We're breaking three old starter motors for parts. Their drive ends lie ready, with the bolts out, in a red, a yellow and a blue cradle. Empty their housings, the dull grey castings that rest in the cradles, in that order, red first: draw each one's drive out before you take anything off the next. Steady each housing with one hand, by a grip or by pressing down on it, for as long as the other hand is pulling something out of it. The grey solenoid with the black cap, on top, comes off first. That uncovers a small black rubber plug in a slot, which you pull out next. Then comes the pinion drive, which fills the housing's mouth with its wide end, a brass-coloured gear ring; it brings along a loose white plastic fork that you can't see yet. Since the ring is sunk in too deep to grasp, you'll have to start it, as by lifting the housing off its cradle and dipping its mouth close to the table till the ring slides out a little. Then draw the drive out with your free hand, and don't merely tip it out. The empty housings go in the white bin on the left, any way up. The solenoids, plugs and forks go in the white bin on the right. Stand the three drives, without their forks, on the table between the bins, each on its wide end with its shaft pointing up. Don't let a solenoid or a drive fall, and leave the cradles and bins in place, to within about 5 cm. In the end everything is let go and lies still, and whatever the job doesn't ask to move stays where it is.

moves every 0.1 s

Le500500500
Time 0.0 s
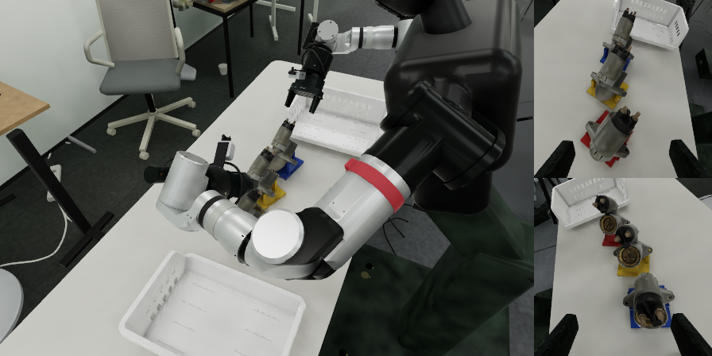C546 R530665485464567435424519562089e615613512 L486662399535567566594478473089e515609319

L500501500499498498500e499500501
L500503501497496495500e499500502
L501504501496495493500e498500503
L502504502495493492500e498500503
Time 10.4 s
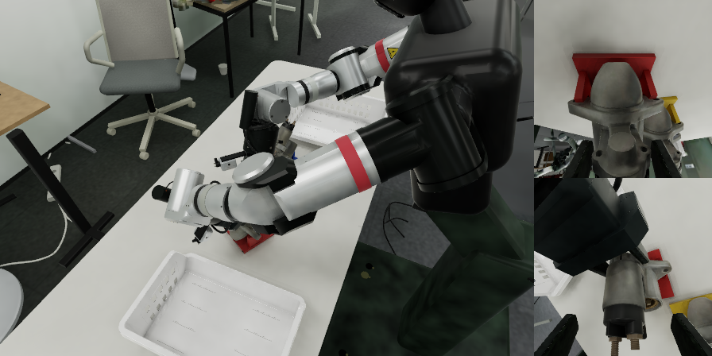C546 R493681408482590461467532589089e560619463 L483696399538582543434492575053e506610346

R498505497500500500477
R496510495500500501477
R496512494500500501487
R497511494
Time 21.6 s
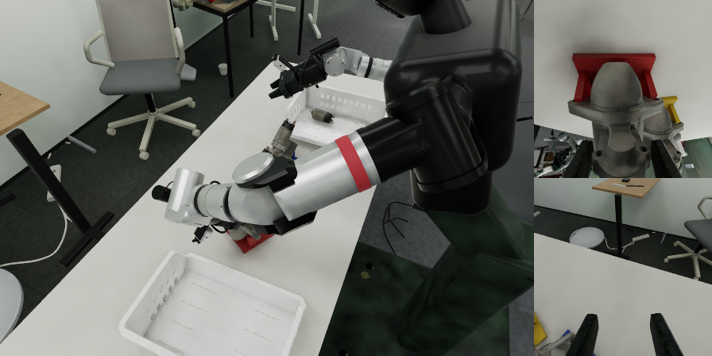C546 R503663513414550507505494600049e620634493 L483696399538582543434492575053e506610346

R451435443508482513500e472497506
R466450449507484509500e478497505
R476462467504490507500e484497504
R495493493
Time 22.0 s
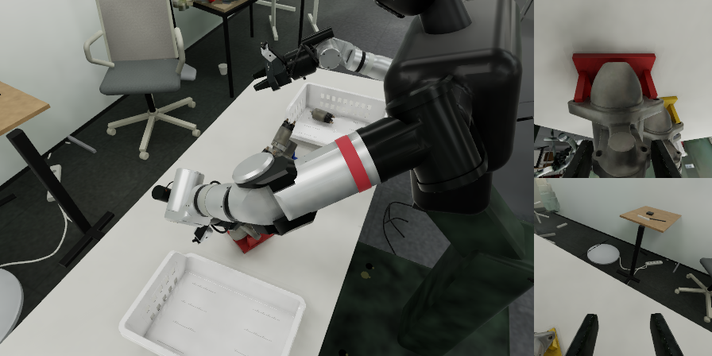C546 R492647498409540495489487599049e613633494 L483696399538582543434492575053e506610346

hold
hold
hold
R498503495500499500500e498500500
R492511481498497498500e492502497
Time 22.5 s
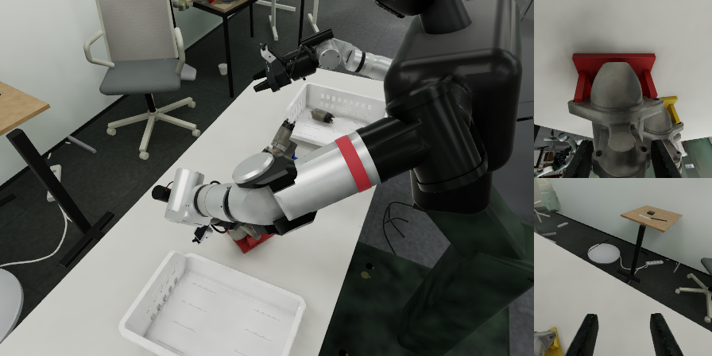C546 R492648497409540495489487598049e613633494 L483696399538582543434492575053e506610346

R486522462495494495500e484504493
R481531441492492493500e476505489
R480536424492490492500e470505486
R481538411494487490500e465505483
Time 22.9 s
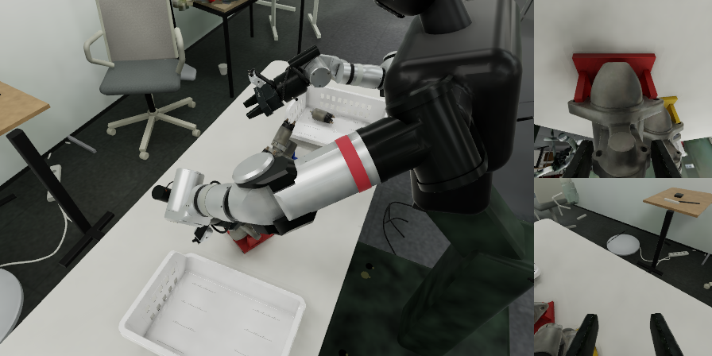C546 R485662471416550480476499597049e603635489 L483696399538582543434492575053e506610346

R486538402495485489500e462503480
R493536400498484489500e461500478
R501535402501483490500e462498477
R507532410504484491500e464496477
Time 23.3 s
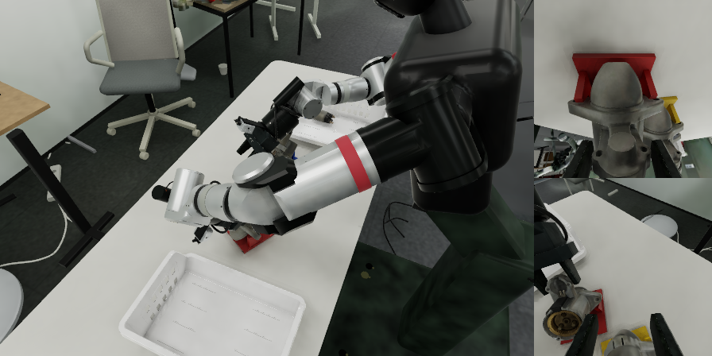C546 R485678433431562462456505590049e588635481 L483696399538582543434492575053e506610346

R511529422506485492500e467494477
R513525436507486494500e471493479
R512521452508489496500e477494482
R510515467507492497500e483495486
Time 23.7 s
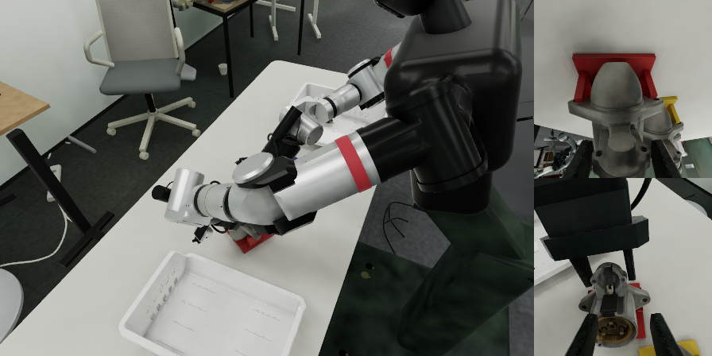C546 R491689410444572459442501581049e578633473 L483696399538582543434492575053e506610346

R506508480504495499500e490496491
R501503491e496498496
R500501497
hold
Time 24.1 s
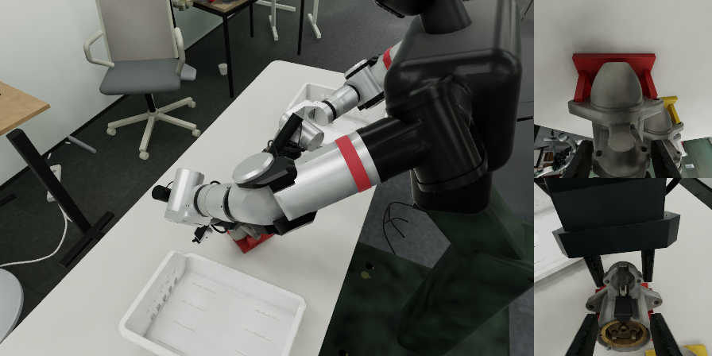C546 R492690406445573459439499579049e576632471 L483696399538582543434492575053e506610346

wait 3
R496503496
R492507494
R491509493
R494507494
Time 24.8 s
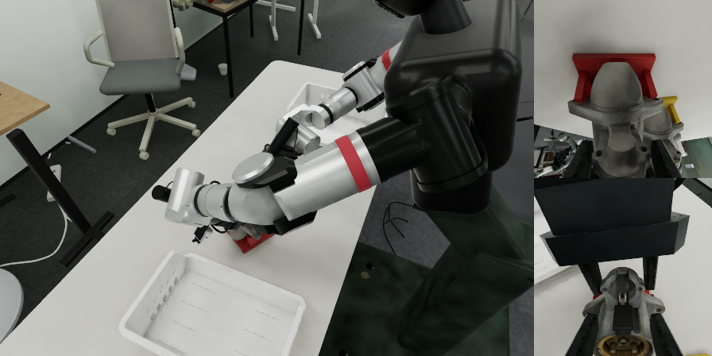C546 R489693404445573459439499579049e574631468 L483696399538582543434492575053e506610346

R496506495500500500487e491494496
R496507497500500500487e491493497
R496505499501499500493
R498503499
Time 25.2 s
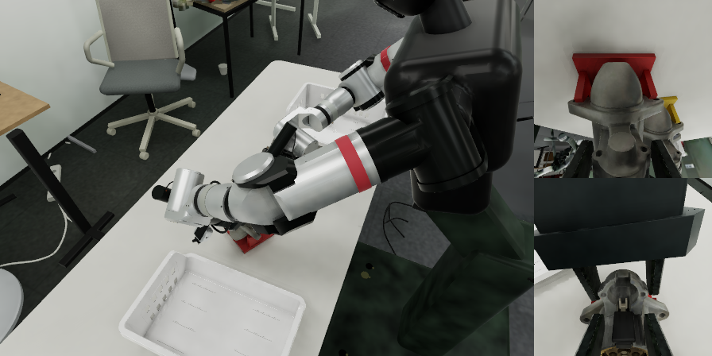C546 R488695403446573459439499579036e572630467 L483696399538582543434492575053e506610346

R499500499500500500477
R500500500500500500477
R500500500500500500487
R500500500500500500494
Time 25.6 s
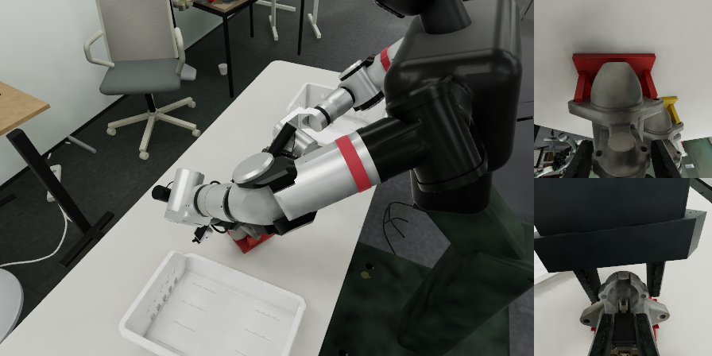C546 R488695403445573459439499579020e571630466 L483696399538582543434492575053e506610346

R500500500500500500494
R500500500500500500494
R502496502500500500504
R504493503
R506490505500500500490
R508489506e502496516
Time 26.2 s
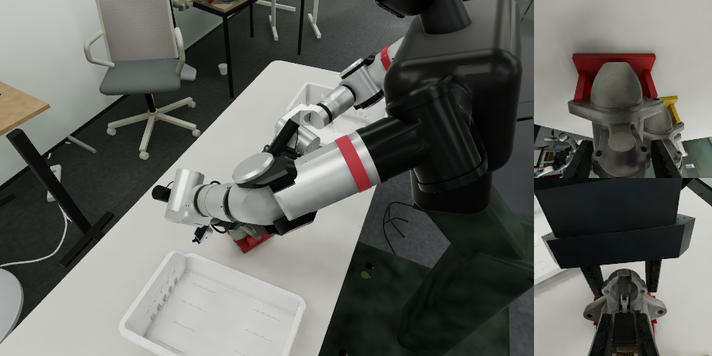C546 R490692404446573459439500579020e573630470 L483696399538582542434492575053e506610346

R508489507e502495517
R508489507
R508489507
R505493506
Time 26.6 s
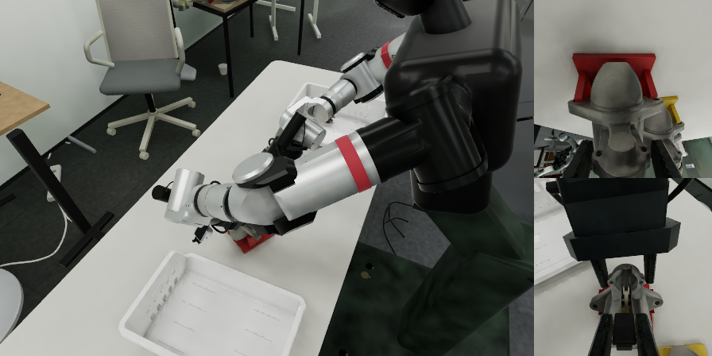C546 R493688406446573458439499579020e574629475 L483696399538582542434492575053e506610346

R501498505
R500500502
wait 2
R499498505500502500490e502500502
R497491516498507499490e507502507
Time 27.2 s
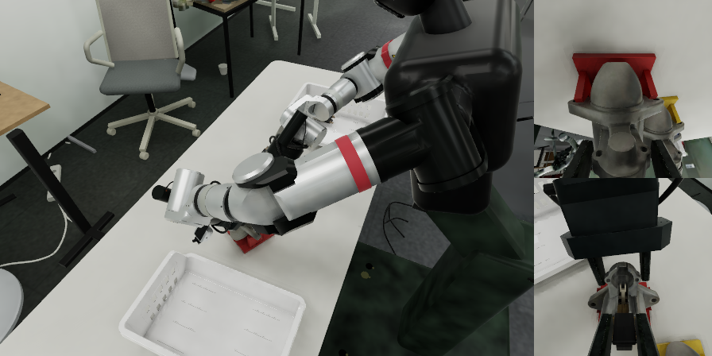C546 R493687408445573460441500581020e575629477 L483696399538582542434492575053e506610346

R496483533497513499490e515505513
R495475553496520499490e524507519
R497470571496525500490e531507523
R500465588497529501490e536506525
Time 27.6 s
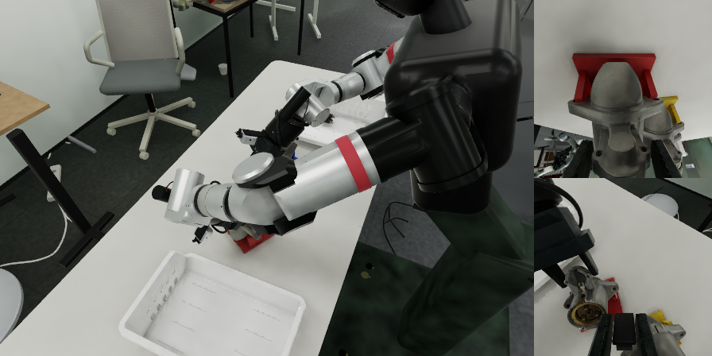C546 R491677427437572471463505593020e583631483 L483696399538582542434492575053e506610346

R508461602499533502490e540504525
R517457608500534504490e542501524
R527456606502533505490e543498523
R534457597504531506490e540496520
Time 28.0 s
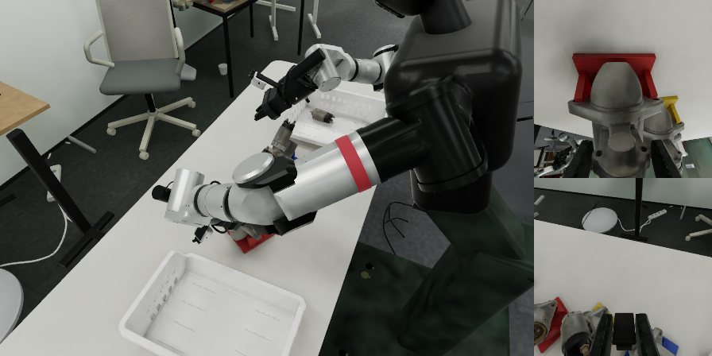C546 R497657474426567509516504599020e600631494 L483696399538582542434492575053e506610346

R535460580504526506490e534495516
R531468559504519505490e526495511
R520481535503512503490e516496507
R508494513501505501490e506498503
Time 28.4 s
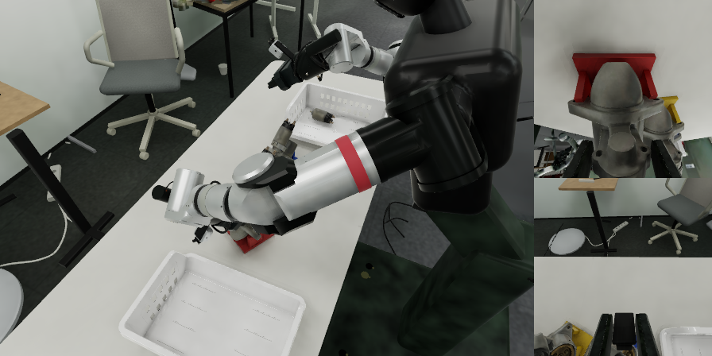C546 R507646495427562530539502592020e609630498 L483696399538582542434492575053e506610346

R502499503
hold
hold
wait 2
R506513505498501497490e505500500
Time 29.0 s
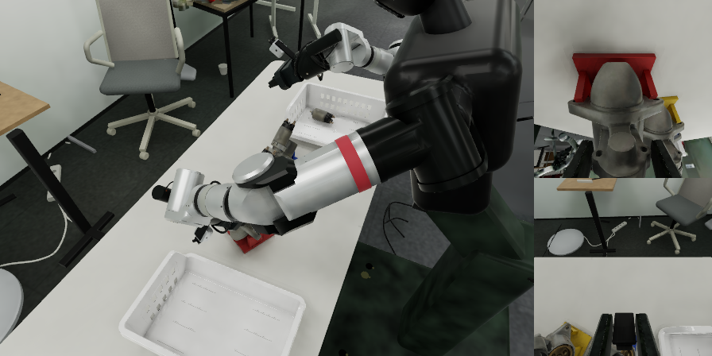C546 R507646496428562530539502592020e611630498 L483696399538582542434492575053e506610346

R523548517494504488490e518503498
R552592532488508477490e533505494
R586621540483513470490e547505491
R563578526489510480490e531502494
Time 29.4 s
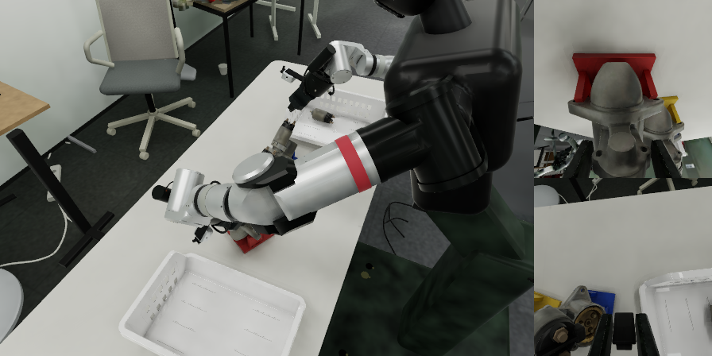C546 R528680508453585525550503586020e623631496 L483696399538582542434492575053e506610346

R580577522487512480490e534500492
R612591522482517476490e544497489
R591568516488514481490e533497491
R584549508490512485490e529495492
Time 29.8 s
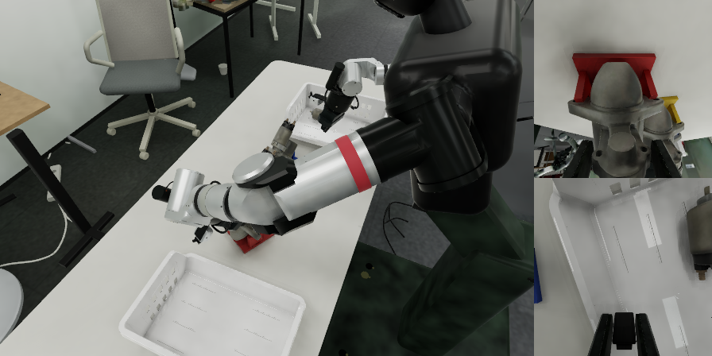C546 R562708515480597513566503575020e636630493 L483696399538582542434492575053e506610346

R589546506489514486490e529493492
R585539505492513486490e526493492
R535513502497505495490e511497496
R507502501
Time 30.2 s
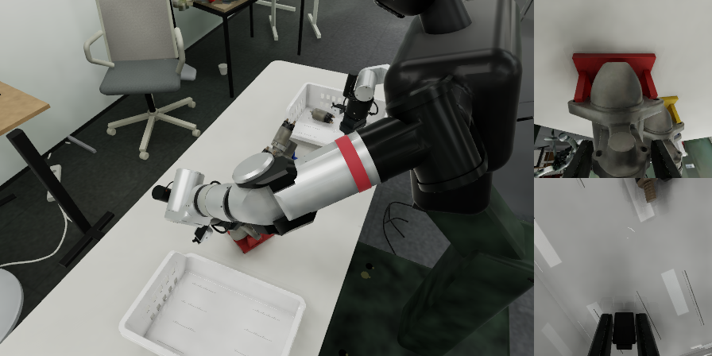C546 R586719517495600507575500566020e643628491 L483696399538582542434492575053e506610346

hold
hold
hold
R500501499500500500517 L500500500500500500515
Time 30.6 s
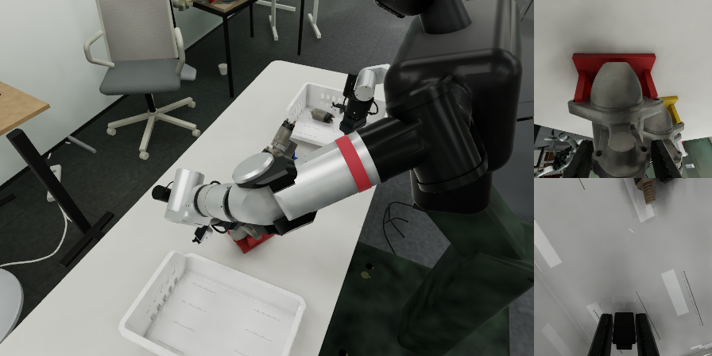C546 R586719517494600507575500566022e643628491 L483696399538582542434492575053e506610346

R500501499500500500517 L500500500500500500515
R500500500500500500512 L500500500500500500513
hold
hold
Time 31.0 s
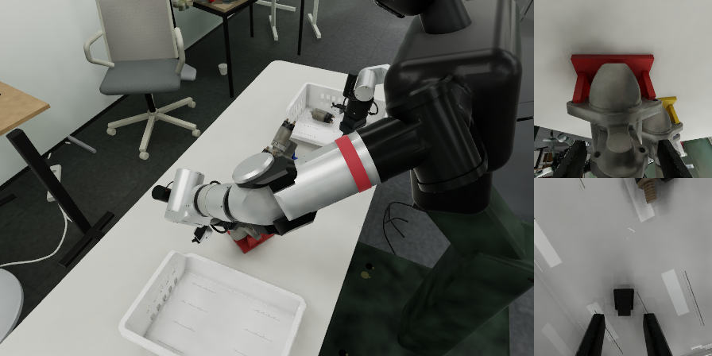C546 R586719517494600507575500566035e643628491 L483697399538582543434492575066e506610346

hold
hold
R500497500 L499495496502498501500
R500494500 L497491493505497502500
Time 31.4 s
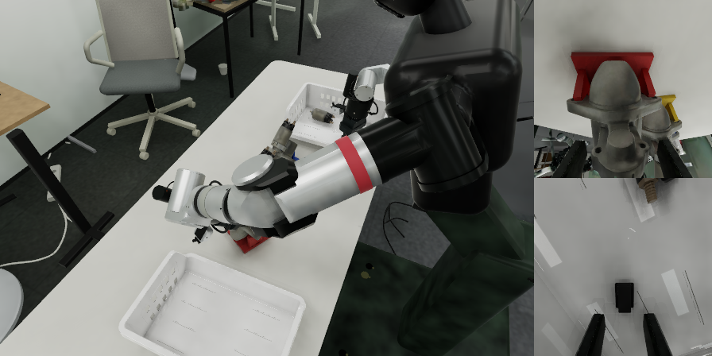C546 R586719517494600506575500566035e643628491 L483696399537582544433491574066e506609345

R500492500 L495489490507496502500
R500494501 L497492493505497501500
R501492501 L498493492508495503500
R501489500 L498492493512493504500
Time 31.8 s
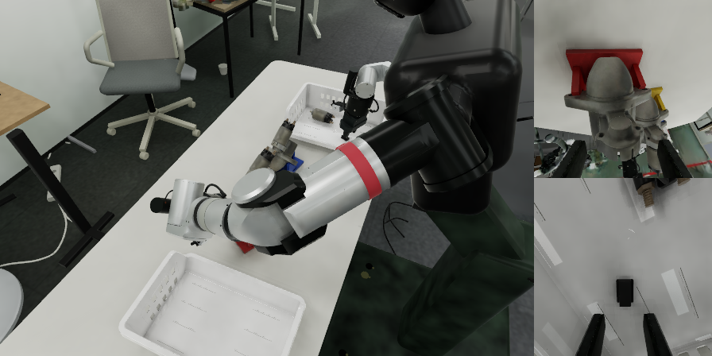C546 R586716517494600506575500566035e644627492 L481691396530577556429479567066e508608333

R501487500 L499493487512492504500
R501487501 L499492489513492504500
R501489501 L500496492511505511495
R500492501 L500500495507516517495
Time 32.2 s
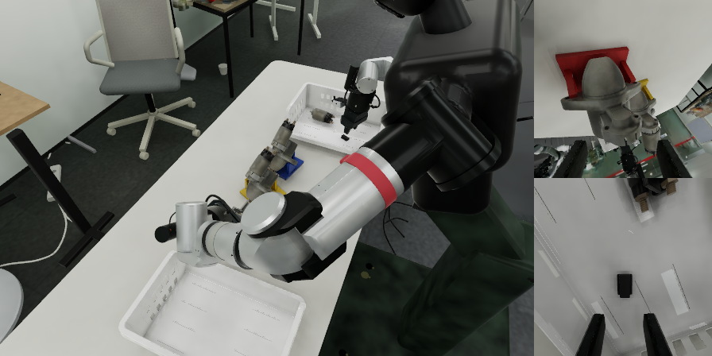C546 R586711517494600507575500566035e646625493 L481689392522570568435459563063e512608323

R500493500 L500499501506518518500
R500494501 L501499502506516515500
R501494501 L501500501505514513494
R501494500 L500501500504513513494
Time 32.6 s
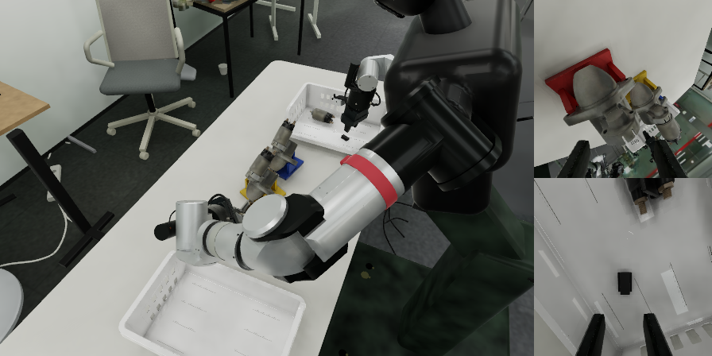C546 R586709517494600506575500566035e647624493 L481689393522570568459443571059e513609323

R501495500 L501500500504512512500
R501496500 L501500501504512511500
R501495501 L500500501504512511500
R500495501 L500500501504510510500
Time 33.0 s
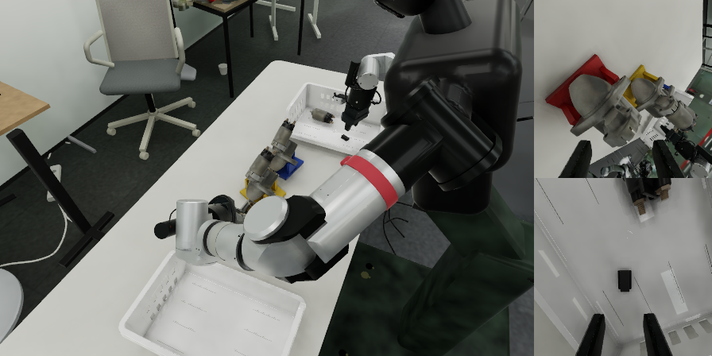C546 R586707517494600506575500566035e647623494 L481689393522570568486433573056e513610323

R500495501 L501500500504510510495
R500496500 L501501500504511511495
R501496500 L501500501504512511500
R501495500 L501500501504512511500
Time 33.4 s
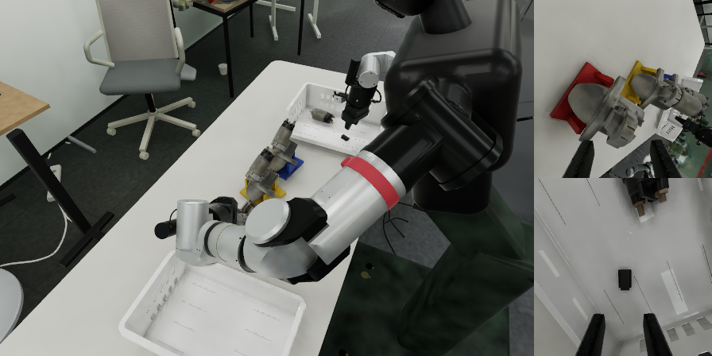C546 R586706517494600506575500566035e648623494 L481689393522570568510429570052e514610322

R501495500 L500500500504512511500
R500495500 L501500500504511511500
R500497500 L500500500502507507500
R500498501500500500520 L500500500506518517494
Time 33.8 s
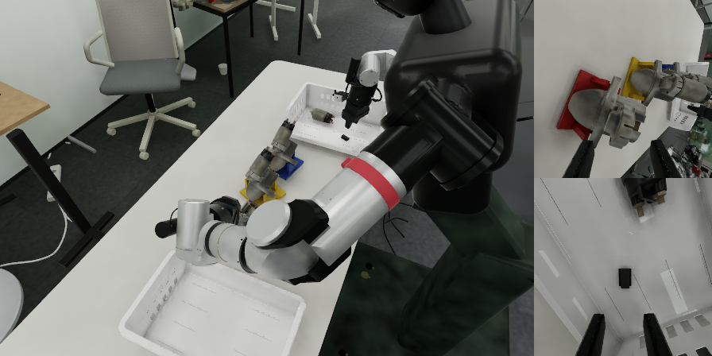C546 R586705517494600506575500566040e648622495 L481689393522570568534429562051e514611322

R501499501500500500520 L500500500511531531494
R501499501500500500510 L501500501507519519500
L501500501501504504500
hold
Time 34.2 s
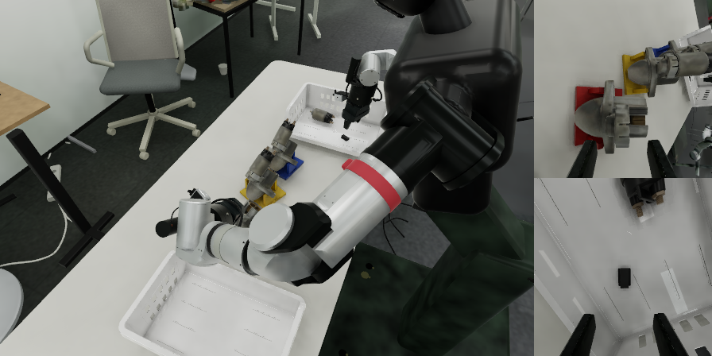C546 R586704517494600506575500566055e648622495 L481689393522570568560436547046e515612322

hold
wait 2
L501504503
L502508506
L503507506
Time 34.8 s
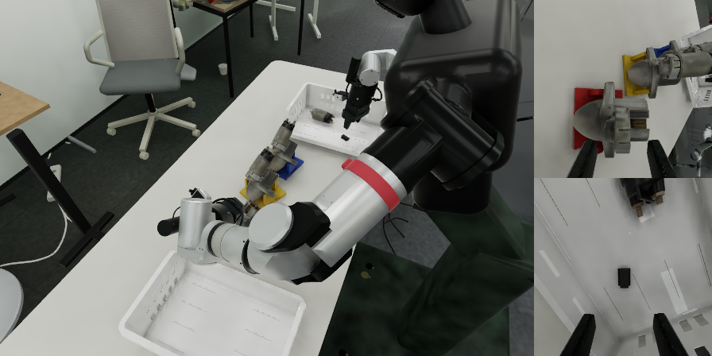C546 R586704517494600506575500566055e648622495 L482691394521570568561436547046e515613323

L503506506
L502506506
L502505504
L501502502500500500460
